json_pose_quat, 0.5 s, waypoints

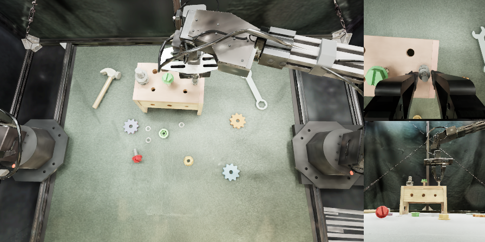R 191 -55 177, 20 -4 -98, 1 -100 4, 18. L 0 335 260, -1 -20 -98, 100 -1 -1, 49. Camera -58 -45 645, 25 5 -97, 2 -100 -5
{"right": {"position": [0.191, -0.055, 0.177], "rotation": [0.021, 0.995, 0.007, 0.102], "gripper": 0.018}, "left": {"position": [0.000, 0.335, 0.260], "rotation": [0.067, 0.706, 0.701, -0.074], "gripper": 0.049}}

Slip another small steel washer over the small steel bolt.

{"right": {"position": [0.192, -0.056, 0.169], "rotation": [0.037, 0.993, 0.018, 0.113], "gripper": 0.003}, "left": {"position": [-0.001, 0.335, 0.260]}}
